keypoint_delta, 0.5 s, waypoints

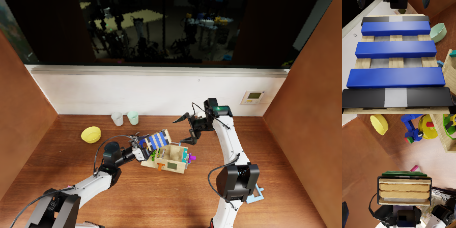R 53 584 442, -84 53 9, 39 70 -60, 93. L -82 643 413, 82 5 57, 39 69 -61, 72. Camera 886, 2 73 69, 100 -3 0

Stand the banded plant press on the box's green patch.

R497507498497496500499500490 L500500500495492508505509492
